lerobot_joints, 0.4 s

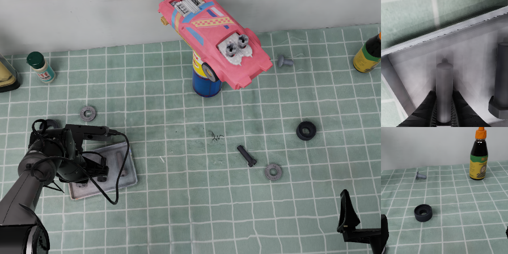R joints -4 0 2 -3 17 6, 183 -303 169, 96 -5 -27, -7 -100 -5, 100. L joints -3 110 -59 -2 47 9, 309 276 16, -7 2 -100, -19 -98 0, 10. Camera 91 49 953, 32 -3 -95, -10 -100 0
{"right_j1.pos": -3.6, "right_j2.pos": -0.3, "right_j3.pos": 1.6, "right_j4.pos": -2.5, "right_j5.pos": 17.1, "right_j6.pos": 6.4, "right_grip.pos": 100, "left_j1.pos": -2.8, "left_j2.pos": 110.1, "left_j3.pos": -59.4, "left_j4.pos": -2.5, "left_j5.pos": 46.9, "left_j6.pos": 8.8, "left_grip.pos": 10}

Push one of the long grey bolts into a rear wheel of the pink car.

{"right_j1.pos": 2.1, "right_j2.pos": 10.7, "right_j3.pos": 0.9, "right_j4.pos": 0.8, "right_j5.pos": 9.8, "right_j6.pos": 6.9, "right_grip.pos": 59, "left_j1.pos": -3.4, "left_j2.pos": 107.1, "left_j3.pos": -61.0, "left_j4.pos": -2.0, "left_j5.pos": 50.6, "left_j6.pos": 7.6, "left_grip.pos": 0}
